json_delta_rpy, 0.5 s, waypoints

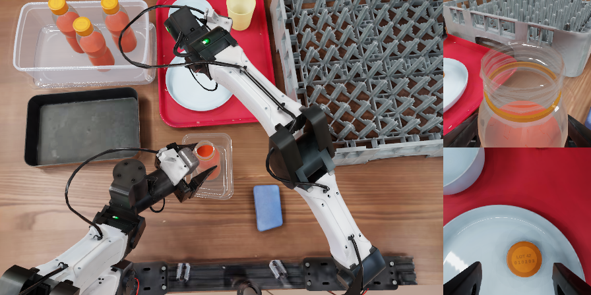R 506 36 88, 51 -11 -85, -28 -96 -5, 51. L 245 64 120, 55 -79 -28, -82 -57 0, 60. Camera 24 31 890, 30 -1 -95, -3 -100 0

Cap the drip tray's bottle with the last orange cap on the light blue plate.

{"right": {"position": {"x": 1.9, "y": -2.1, "z": -26.0}, "rotation": {"roll": -0.7, "pitch": -0.6, "yaw": -2.1}}, "left": {"position": {"x": -9.8, "y": 6.3, "z": -28.0}, "rotation": {"roll": 2.3, "pitch": 5.7, "yaw": 1.6}, "grip": 0.51}}
